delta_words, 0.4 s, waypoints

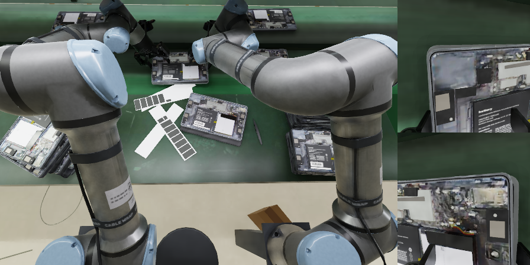R 14 727 674, -41 91 -1, 91 41 0, 88. L -160 727 670, 42 91 0, 91 -42 2, 88. Camera 767, 2 91 41, 100 -2 0

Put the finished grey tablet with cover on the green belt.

R left 5 down 11 away 3 ccw 1 tipleft 1 L right 7 down 11 away 4 tipright 1
